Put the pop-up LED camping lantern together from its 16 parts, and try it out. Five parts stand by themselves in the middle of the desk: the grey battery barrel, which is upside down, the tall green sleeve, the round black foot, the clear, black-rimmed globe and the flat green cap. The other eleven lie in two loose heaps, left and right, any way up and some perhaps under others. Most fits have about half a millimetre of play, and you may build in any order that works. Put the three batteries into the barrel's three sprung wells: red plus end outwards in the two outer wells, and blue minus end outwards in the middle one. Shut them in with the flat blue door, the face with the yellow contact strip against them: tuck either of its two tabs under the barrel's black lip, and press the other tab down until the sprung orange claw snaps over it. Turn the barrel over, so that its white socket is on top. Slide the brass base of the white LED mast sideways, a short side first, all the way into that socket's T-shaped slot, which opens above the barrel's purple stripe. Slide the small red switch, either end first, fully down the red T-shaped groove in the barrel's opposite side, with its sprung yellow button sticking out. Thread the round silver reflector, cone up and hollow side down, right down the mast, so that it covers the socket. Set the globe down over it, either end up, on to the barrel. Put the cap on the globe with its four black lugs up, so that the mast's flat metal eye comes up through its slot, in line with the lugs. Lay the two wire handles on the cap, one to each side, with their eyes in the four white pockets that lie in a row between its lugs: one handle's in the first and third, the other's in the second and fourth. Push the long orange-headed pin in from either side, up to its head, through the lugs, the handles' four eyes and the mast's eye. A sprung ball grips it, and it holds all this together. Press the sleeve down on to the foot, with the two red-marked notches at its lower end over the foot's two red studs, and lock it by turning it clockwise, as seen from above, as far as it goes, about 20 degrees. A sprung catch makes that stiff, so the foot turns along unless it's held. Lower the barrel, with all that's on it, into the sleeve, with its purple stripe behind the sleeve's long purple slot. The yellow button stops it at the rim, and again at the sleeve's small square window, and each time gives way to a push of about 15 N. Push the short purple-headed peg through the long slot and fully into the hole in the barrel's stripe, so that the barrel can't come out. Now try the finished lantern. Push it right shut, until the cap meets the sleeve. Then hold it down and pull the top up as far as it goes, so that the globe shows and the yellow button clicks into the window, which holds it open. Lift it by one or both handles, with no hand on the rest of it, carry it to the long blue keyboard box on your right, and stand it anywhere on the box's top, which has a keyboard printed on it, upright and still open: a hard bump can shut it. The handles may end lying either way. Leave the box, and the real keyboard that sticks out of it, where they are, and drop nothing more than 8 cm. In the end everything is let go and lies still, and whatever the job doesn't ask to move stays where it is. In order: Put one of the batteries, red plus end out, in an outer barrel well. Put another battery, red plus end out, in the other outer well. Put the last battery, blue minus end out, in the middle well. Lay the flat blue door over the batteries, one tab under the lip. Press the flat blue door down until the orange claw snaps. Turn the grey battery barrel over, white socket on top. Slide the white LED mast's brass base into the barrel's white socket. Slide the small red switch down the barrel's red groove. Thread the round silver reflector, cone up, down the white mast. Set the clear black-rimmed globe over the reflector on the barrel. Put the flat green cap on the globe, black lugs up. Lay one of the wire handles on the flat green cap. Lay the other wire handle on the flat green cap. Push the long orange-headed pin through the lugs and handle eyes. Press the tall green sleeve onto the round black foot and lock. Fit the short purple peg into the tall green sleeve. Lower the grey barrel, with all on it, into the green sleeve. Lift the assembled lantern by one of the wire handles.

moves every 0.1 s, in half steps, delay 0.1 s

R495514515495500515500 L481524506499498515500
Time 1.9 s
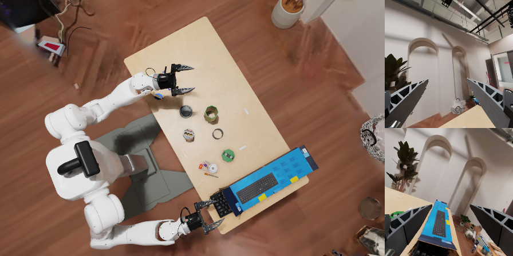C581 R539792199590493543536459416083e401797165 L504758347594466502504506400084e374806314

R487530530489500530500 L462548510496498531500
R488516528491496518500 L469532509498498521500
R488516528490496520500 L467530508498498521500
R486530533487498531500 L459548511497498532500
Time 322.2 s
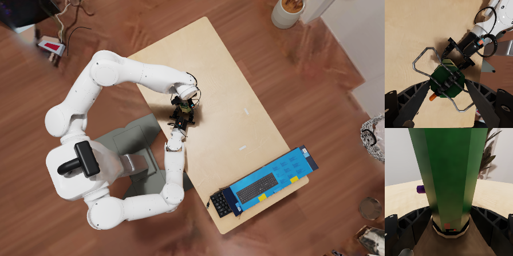C581 R493845336522525594597501477068e480778213 L491808333499600499415498447070e422708336

R506506496 L513462502
R504504496 L513466502
R504504496 L512468504
R504504496 L512470504
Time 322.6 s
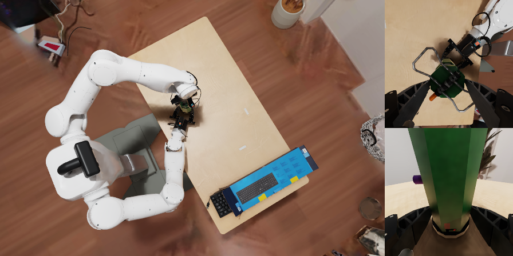C581 R493846336522525594597501477068e480778213 L492805333499600499415499447070e422706336

R504504496 L512472504
R504504496 L512476504
R504504496 L512478504
R504504496 L512480504
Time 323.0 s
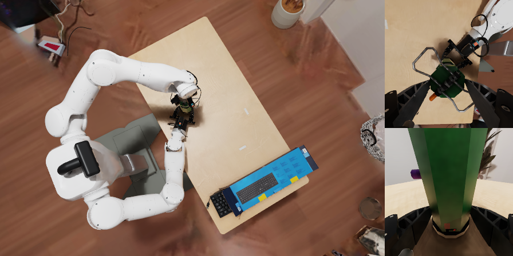C581 R493846336522525594597501477068e480778213 L492803333499600499415499447070e421705335

R504504497 L512484504
R504502497 L512488504
R502500496 L512494504
R502498496 L510498503
R501496498 L508502502
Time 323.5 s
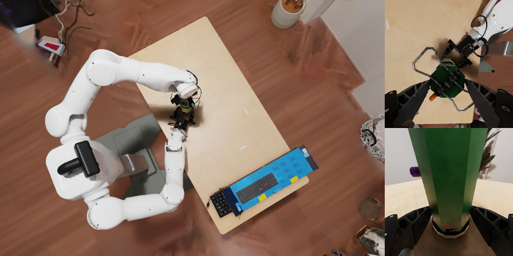C581 R493846335522525594597501477068e480778213 L492802333499600499415499447070e421705335

L507500504
R497496501 L505498503
R497496501 L505498503
R497496501 L505498503e496506507
R496496503 L505498503
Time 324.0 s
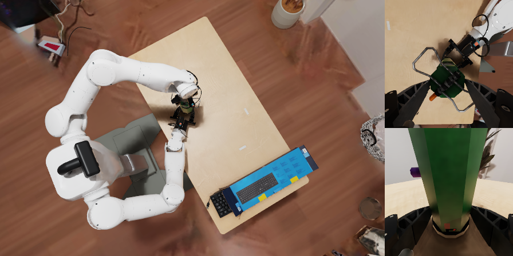C581 R494846335523526594597501476068e480778212 L492802333500600500415500447070e421705335

R496498503 L504498502
R496498503 L503498504
R496498503 L503498504
R496498503
R497498501
hold
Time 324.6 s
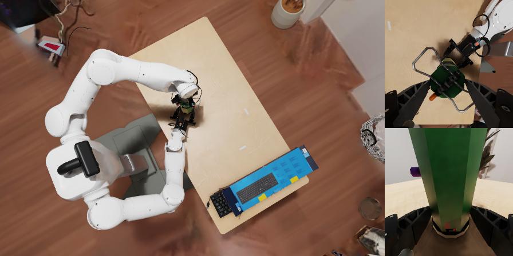C581 R494846335523526594597501476068e480778212 L493802333500600500415500447070e421706336

hold
hold
R499498502500500500515 L500500500500500500514
R499498502500500500515 L501500498500500500514
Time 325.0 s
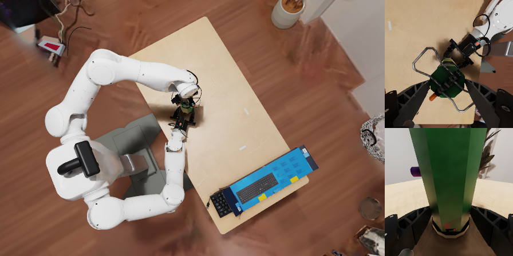C581 R494846335523526594597501476069e480778212 L493802334500600500415500447071e421706336

R500500500500500500512 L499500497500500500511
L496504498
L496504498
L496504498
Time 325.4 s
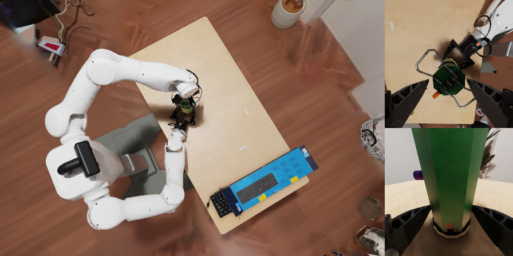C581 R493846335523526594597501477081e480778212 L493802334501600500415501447082e421706336

L496504498
L498502499
hold
R495492475 L500472500
R487486449 L498444499498500499500
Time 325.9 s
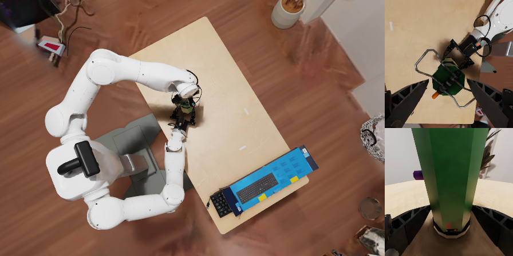C581 R493845334523526594597501477081e481777211 L493801333500600500415500447082e420706337

R484478434 L498438508488496487500
R481472435497498501500 L493448514477492479500
R488480461 L492472512484494487500
R489464477496500500500e507482463 L492482507486496488500
